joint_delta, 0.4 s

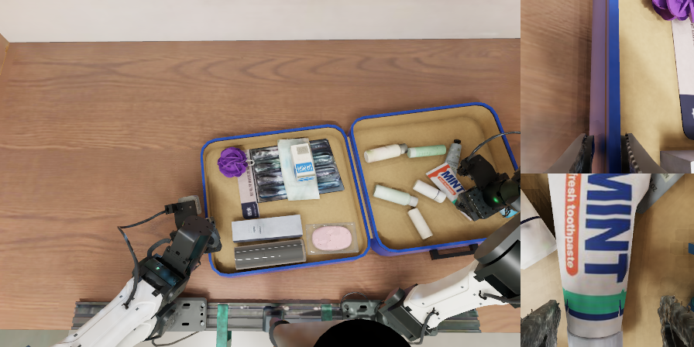R joints -44 109 67 -44 -10 -73, 269 -471 46, 18 7 -98, 48 -88 2, 61. L joints -35 50 7 -7 -12 -44, 206 160 44, 64 -16 -75, 13 -94 31, 15. Camera 18 16 914, 34 2 -94, 1 -100 -2

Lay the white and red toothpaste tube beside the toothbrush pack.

R501515476524505511499 L500500500500500500493
